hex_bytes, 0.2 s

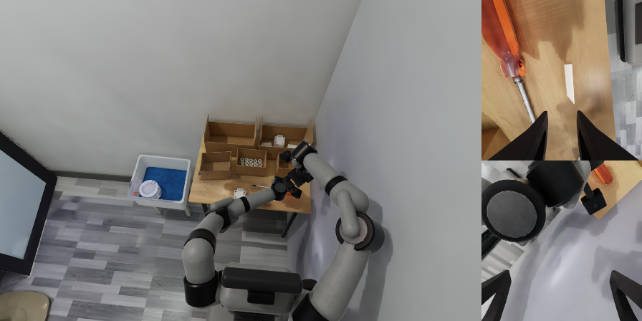R 236 915 458, 0 100 -2, 81 2 59, 89. L 190 1207 551, -3 100 6, -34 5 -94, 25. Camera 1277, 1 85 53, 100 -1 0

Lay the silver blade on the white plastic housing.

8008008008008008000207EF7F080B7A585072AB94
